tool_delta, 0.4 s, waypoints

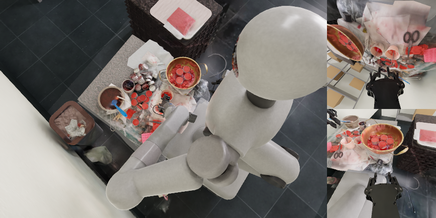R 281 1173 431, -74 62 28, 35 0 94, 42. L 0 1105 327, -22 85 48, -37 38 -85, 23. Camera 1243, 1 97 25, 100 -1 0

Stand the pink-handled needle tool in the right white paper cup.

R500500500 L498537468485516470522
